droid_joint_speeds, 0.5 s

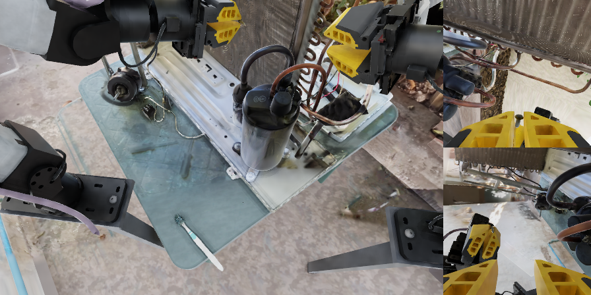R joints 29 57 17 17 -25 75, 235 -97 440, 52 78 -36, -13 -34 -93, 27. L joints -33 76 27 25 22 -96, 277 57 436, 51 -77 -38, 42 -17 89, 6. Camera -89 7 722, 44 12 -89, 13 -99 -7

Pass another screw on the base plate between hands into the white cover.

[0.48, 0.13, 0.03, 0.31, 0.37, 0.51, 0.70, -0.35, -0.15, -0.13, 0.27, -0.29, -0.17, 0.95]
